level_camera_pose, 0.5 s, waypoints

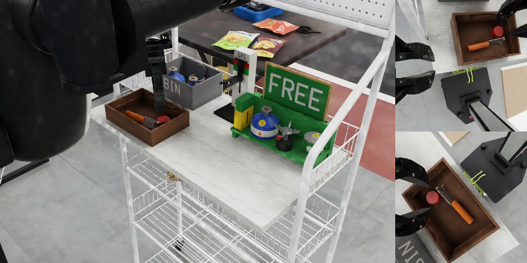R -101 612 994, 7 100 -1, -14 1 99, 49. L -310 602 1097, 21 94 -25, -81 2 -59, 25. Camera 720, 0 57 82, 100 0 0
R475653499507600499486501599049 L422651524521594475419502441025

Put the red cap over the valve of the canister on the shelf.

R474657499520598503460506591049
